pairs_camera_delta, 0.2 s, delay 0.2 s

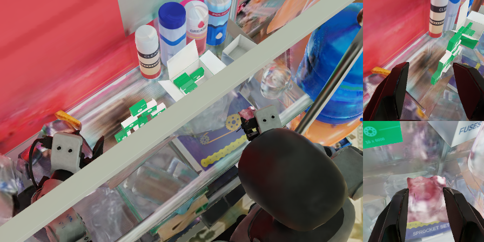R 169 -8 1021, -34 -57 75, 92 -35 15, 34. L -184 33 838, 24 -66 71, 97 24 -10, 46. Camera 959, 0 -39 -92

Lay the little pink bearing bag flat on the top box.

R: position x=-46 y=+6 z=-31 rotation rx=-0.3 ry=-4.9 rz=-11.6 grip=-3 | L: position x=-2 y=+0 z=-2 rotation rx=+0.5 ry=+0.1 rz=-0.6 grip=-1
